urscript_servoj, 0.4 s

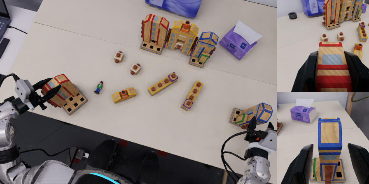R joints -22 -53 -11 17 43 27 18, 408 -347 153, 96 3 -28, 3 -100 -1, 49. L joints 23 46 60 -21 -41 39 -59, 223 321 202, 90 -36 -26, -37 -93 -1, 31. Camera 137 -22 857, 26 12 -96, 43 -90 0
servoj([-0.3804, -0.9222, -0.1884, 0.2936, 0.7460, 0.4766, 0.3075]) # right
rq_move(106) # right
servoj([0.4048, 0.7947, 1.0544, -0.3719, -0.7228, 0.6820, -1.0282]) # left
rq_move(158) # left

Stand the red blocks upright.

rq_move(102) # right
servoj([0.4074, 0.7718, 1.0199, -0.3580, -0.6859, 0.6420, -1.0309]) # left
rq_move(255) # left
